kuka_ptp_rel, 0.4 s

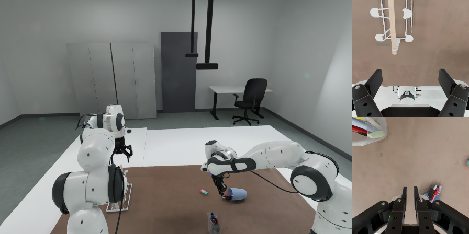R joints 21 4 10 -115 -10 108 -67, 444 -163 138, -11 -23 -97, 96 24 -17, 15. L joints -4 -2 3 -93 -2 84 0, 513 436 337, -15 -3 -99, 5 -100 3, 88. Camera -411 180 976, 93 -7 -36, -7 -100 0

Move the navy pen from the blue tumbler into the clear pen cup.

R: PTP_REL {A1 2.79, A2 8.31, A3 -0.97, A4 5.37, A5 -10.05, A6 -2.71, A7 10.75}
R: GRIP(14.9)
L: GRIP(88.0)
